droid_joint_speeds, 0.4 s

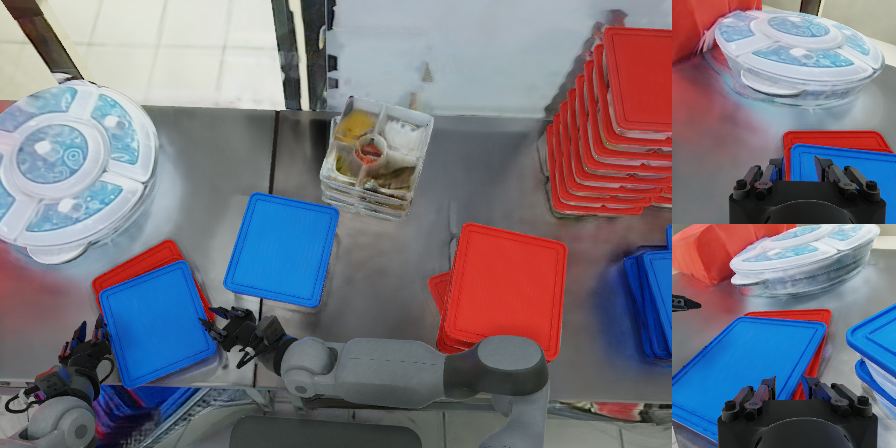R joints -3 71 -74 94 81 -3 22, 424 262 50, 38 78 -50, 82 -53 -22, 31. L joints -20 12 97 -123 -97 -18 -36, 382 478 100, 76 28 -59, 45 -88 17, 36. Camera 117 -35 1261, 41 3 -91, 7 -100 0

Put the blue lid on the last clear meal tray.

[-0.01, 0.01, -0.01, -0.02, -0.01, 0.02, -0.01, 0.66, 0.04, -0.17, 0.13, 0.12, -0.02, -0.21, 0.03, 0.60]
